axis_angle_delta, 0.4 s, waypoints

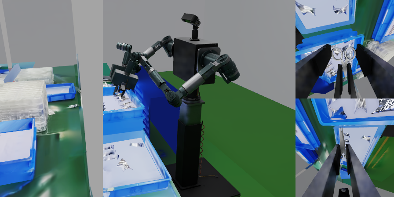R 534 -20 374, 35 19 -92, -94 8 -34, 10. L 542 19 362, 31 -31 -90, 93 -12 36, 45. Camera 947 1675 949, -32 -88 -34, -94 34 0

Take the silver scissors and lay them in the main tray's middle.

right position: 0.0 0.0 0.0; rotation: -0.05 -0.97 0.25 0.1; gripper: 0.0
left position: 0.0 0.0 0.0; rotation: 0.88 -0.34 0.33 0.1; gripper: 8.0
